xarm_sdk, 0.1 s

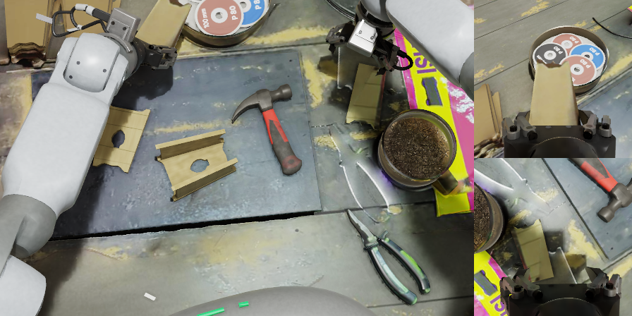R 594 -330 103, 4 0 -100, 63 78 2, 88. L 704 32 133, 49 -30 -82, -60 -80 -6, 75. Camera 133 -1 1252, 27 -6 -96, -21 -98 0
right.set_servo_cartesian([594.4, -330.4, 103.0, 178.7, 1.7, 141.1])
right.set_gripper_position(773)
left.set_servo_cartesian([703.7, 32.3, 133.1, -175.5, -34.8, -39.7])
left.set_gripper_position(662)

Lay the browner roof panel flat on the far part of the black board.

right.set_servo_cartesian([594.4, -365.0, 81.7, 179.3, 5.9, 151.0])
right.set_gripper_position(774)
left.set_servo_cartesian([715.7, 70.9, 129.5, -175.6, -35.5, -25.8])
left.set_gripper_position(488)
